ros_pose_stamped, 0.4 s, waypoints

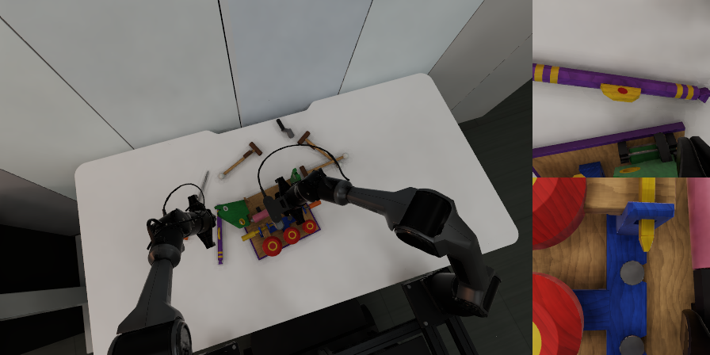R 359 17 49, 11 34 -93, 98 13 16, 23. L 378 221 94, 16 -26 -95, 99 6 15, 0. Camera 197 119 916, 29 -10 -95, -33 -94 0
right_pose: {position: {x: 0.3588, y: 0.0174, z: 0.0493}, orientation: {x: -0.638, y: -0.748, z: -0.170, w: 0.070}}
right_gripper: {position: 0.0228}
left_pose: {position: {x: 0.3782, y: 0.2215, z: 0.0935}, orientation: {x: 0.686, y: 0.711, z: -0.036, w: 0.151}}
left_gripper: {position: 0.0000}

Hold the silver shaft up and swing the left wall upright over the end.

right_pose: {position: {x: 0.3600, y: 0.0194, z: 0.0490}, orientation: {x: -0.638, y: -0.748, z: -0.170, w: 0.070}}
right_gripper: {position: 0.0000}
left_pose: {position: {x: 0.3784, y: 0.2215, z: 0.0935}, orientation: {x: 0.686, y: 0.711, z: -0.036, w: 0.151}}
